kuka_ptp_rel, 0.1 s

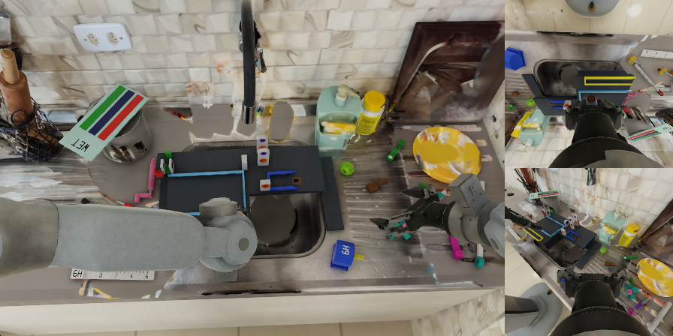R joints -64 -27 12 109 87 -24 -29, 456 -367 161, 50 38 -78, 60 -80 -1, 102. L joints 115 84 -79 -112 -7 12 51, 471 -15 124, 51 2 -86, -3 100 0, 26. Camera 126 -62 952, 48 -2 -88, -4 -100 0

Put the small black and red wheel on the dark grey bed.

L: PTP_REL {A1 0.29, A2 0.19, A3 0.10, A4 -0.01, A5 0.04, A6 0.20, A7 -0.10}
L: GRIP(0.0)
